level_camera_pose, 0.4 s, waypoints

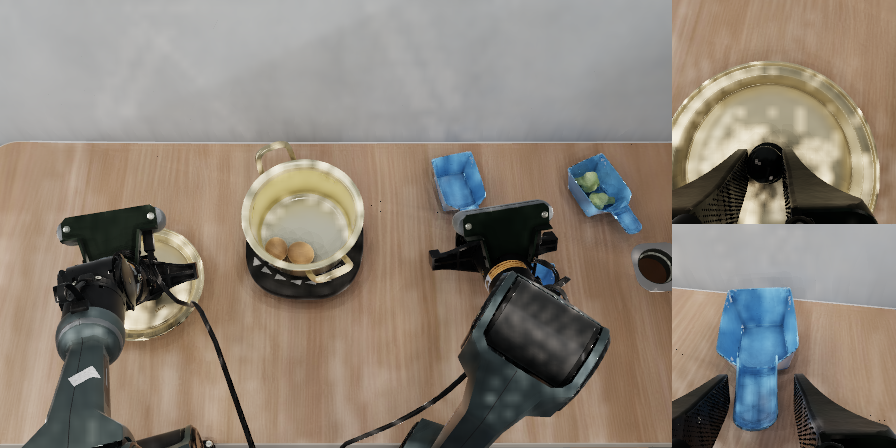R 194 929 456, -15 53 84, 98 1 17, 40. L -257 898 363, -9 88 46, 98 0 18, 22. Camera 976, 0 90 44, 100 0 0
R549732364485553584598501517040 L436725341491588546598500518022

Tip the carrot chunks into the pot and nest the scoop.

R552722354491552585599495514030 L436724341491588546598500518000
